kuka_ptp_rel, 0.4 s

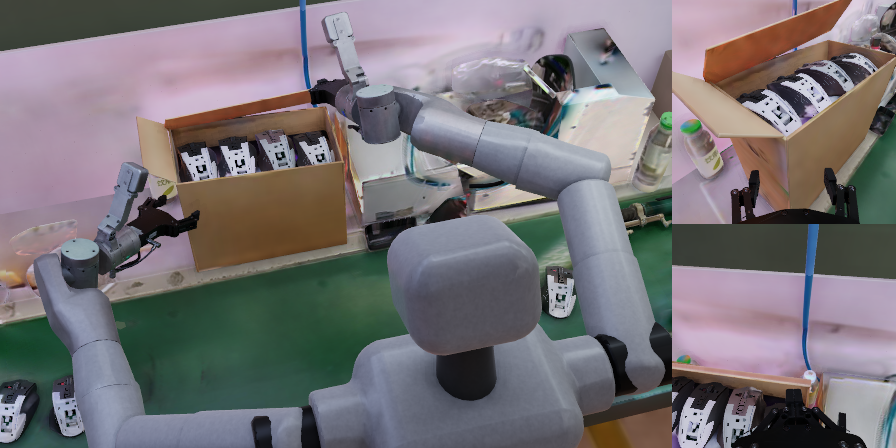R joints 98 10 -91 -64 117 22 -49, 703 15 383, 88 15 -45, 17 -99 0, 0. L joints -40 49 23 -62 -36 17 -55, 617 317 217, 67 -66 -34, -70 -71 0, 69. Camera -497 292 1440, 63 -16 -76, -24 -97 0

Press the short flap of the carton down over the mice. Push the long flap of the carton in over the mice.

R: PTP_REL {A1 -0.26, A2 -3.53, A3 -0.96, A4 8.07, A5 -2.10, A6 0.25, A7 5.25}
L: PTP_REL {A1 -1.85, A2 0.67, A3 -0.14, A4 -0.98, A5 -0.08, A6 2.60, A7 -0.51}
L: GRIP(70.0)
